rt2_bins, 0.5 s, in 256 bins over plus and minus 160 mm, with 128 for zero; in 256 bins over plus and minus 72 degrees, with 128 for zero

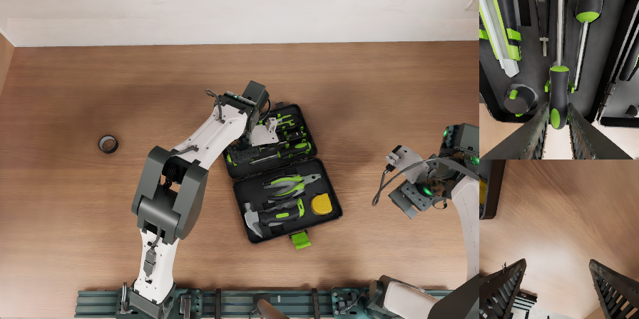R 252 -342 119, 18 -6 -98, 63 -76 16, 93. L 375 60 46, 1 0 -100, -95 -31 -1, 27. Camera 38 45 886, 35 2 -93, 0 -100 -2

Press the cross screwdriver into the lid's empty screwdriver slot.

0 128 128 128 128 128 128 0 129 129 122 128 129 128 255
